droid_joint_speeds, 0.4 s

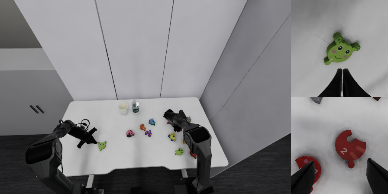R joints 18 119 -77 -33 56 112, 408 -286 50, 21 -43 -88, -96 -26 -11, 65. L joints 17 104 -58 -30 63 -8, 291 290 71, -3 -47 -88, 68 -66 33, 0. Camera -81 -15 880, 69 -4 -72, -5 -100 1

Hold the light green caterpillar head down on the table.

[0.00, 0.01, -0.01, -0.01, 0.01, 0.01, 0.36, 0.00, 0.00, 0.00, 0.00, 0.00, 0.00, 1.00]
